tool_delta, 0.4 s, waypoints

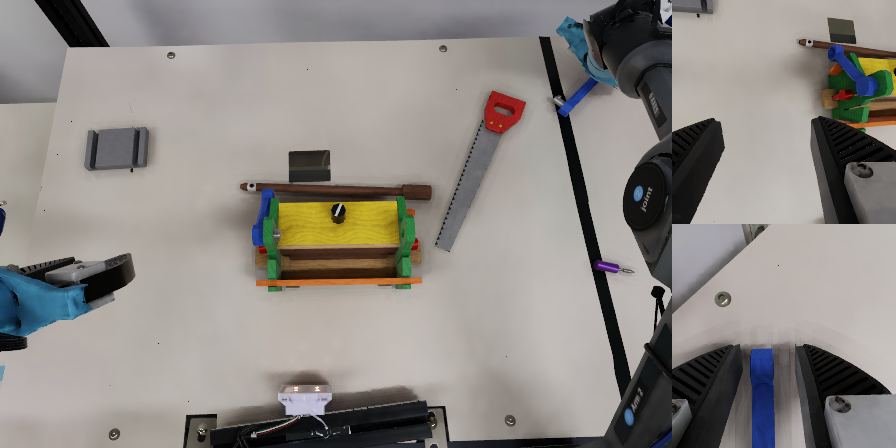R 418 599 469, 44 79 42, 69 -1 -72, 37. L -239 455 118, 31 79 52, 94 -33 -6, 60. Camera 619, 0 94 34, 100 0 0

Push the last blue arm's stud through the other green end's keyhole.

R497496505501500499463 L500500500500500500501
